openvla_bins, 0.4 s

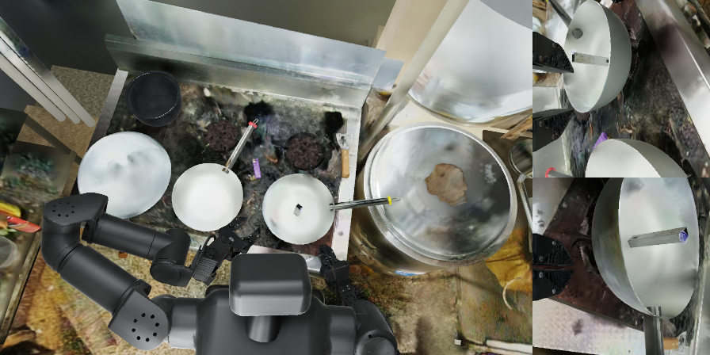R 204 248 1300, -22 -56 80, 96 -26 9, 5. L -48 150 1159, 44 -29 85, -78 -59 20, 44. Camera 1327, 0 -33 -95

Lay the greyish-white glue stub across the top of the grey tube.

134 130 120 128 128 129 0 128 128 128 128 128 128 109
